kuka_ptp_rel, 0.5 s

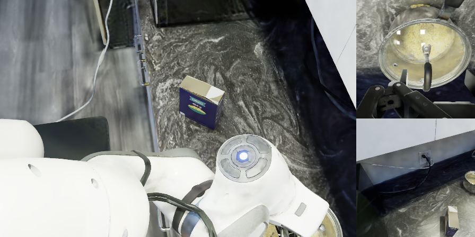R joints -92 28 71 -139 -63 162 33, 543 -124 166, 39 -1 -92, 8 100 3, 79. Camera 286 -337 943, 9 52 -85, 98 -18 0

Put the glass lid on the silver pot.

PTP_REL {A1 0.35, A2 -1.91, A3 -0.88, A4 -1.14, A5 1.05, A6 1.93, A7 -0.28}
GRIP(87.4)
